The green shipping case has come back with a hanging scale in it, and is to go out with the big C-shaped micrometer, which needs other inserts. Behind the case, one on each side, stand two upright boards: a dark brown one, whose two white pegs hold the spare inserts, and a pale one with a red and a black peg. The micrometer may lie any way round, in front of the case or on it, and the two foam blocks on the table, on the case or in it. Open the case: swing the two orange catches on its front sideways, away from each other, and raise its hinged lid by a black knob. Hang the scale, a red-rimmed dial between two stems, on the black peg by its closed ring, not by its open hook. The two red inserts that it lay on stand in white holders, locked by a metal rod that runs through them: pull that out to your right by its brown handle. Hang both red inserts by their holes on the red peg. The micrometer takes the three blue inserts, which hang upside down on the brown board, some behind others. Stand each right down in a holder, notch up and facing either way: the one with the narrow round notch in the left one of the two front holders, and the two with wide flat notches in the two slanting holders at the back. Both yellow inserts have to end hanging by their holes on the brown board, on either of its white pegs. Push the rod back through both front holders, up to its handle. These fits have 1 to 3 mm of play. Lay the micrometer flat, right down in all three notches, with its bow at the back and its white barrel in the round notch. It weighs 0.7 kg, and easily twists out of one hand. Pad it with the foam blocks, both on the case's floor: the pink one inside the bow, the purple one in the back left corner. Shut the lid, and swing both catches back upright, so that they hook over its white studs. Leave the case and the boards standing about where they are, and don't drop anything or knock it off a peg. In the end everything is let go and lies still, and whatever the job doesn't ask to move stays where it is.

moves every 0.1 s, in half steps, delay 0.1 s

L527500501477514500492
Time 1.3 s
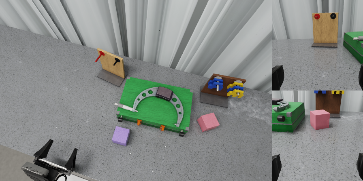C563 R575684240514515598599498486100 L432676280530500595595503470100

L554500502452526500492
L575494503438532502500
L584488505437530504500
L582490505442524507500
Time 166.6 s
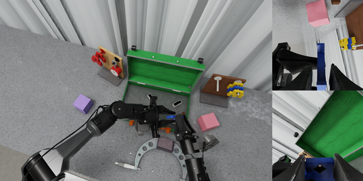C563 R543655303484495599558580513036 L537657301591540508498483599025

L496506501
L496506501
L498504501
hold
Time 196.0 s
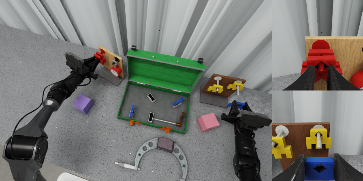C563 R607663318525516596597500475036 L456666375555516582583500444019

hold
hold
R463494493504496530490 L483498476
R424490487512494559490 L468498451499500502500
R395484478515492581490 L493494421491500488540
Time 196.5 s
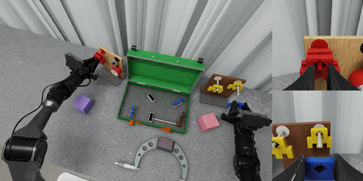C563 R605663318523516596597508475036 L455665373555517582583500444019

R380482476517490589490 L523488407483500474540
R384484475516490591490 L566486400474502457538
R388486474516492593490 L599488397467502445519
R388488476516492593490 L612494398462502442507
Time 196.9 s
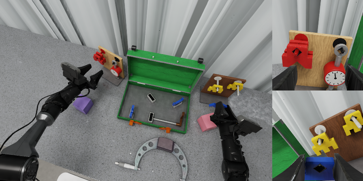C563 R585659315511514598583553483036 L460661357558516580582484444067

R388484476516492593490 L610498400459500440500
R388482476518492590490 L608500401457500441500
R388480476518492590490 L611502402458500443500
R399482477518492582490 L609502405460500444500
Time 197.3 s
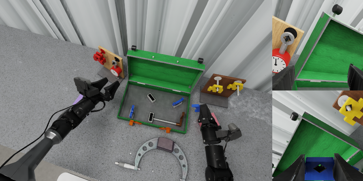C563 R566657311502508600545589492036 L479657339562512577570448451071

R409486479516492574490 L608502407463500446500
R429490484511494557490 L604500410466502449500
R445494488507496544490 L605498412468502451500
R467500492504498522490 L606496410468500451500
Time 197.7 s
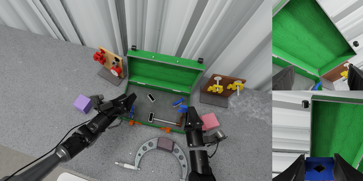C563 R551653308498498600505600502036 L498656321566509575549419468071

R481506497500498508490 L608492409470500448500
R487512499 L611484412473498447500
R488514501497496497490 L616484415475496447500
R487514499497496495490 L605492443481494460500
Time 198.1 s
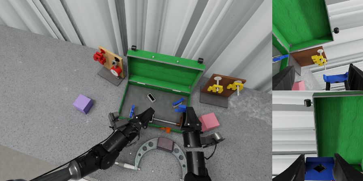C563 R550652308499496600497600504036 L516653303569504573519403488071

R487514499497496495490 L591500470488494470500
R488512501497496495490 L565504501498496486500
R490510503498496494490 L545506521505498497500
R492508502 L528506521511500501500
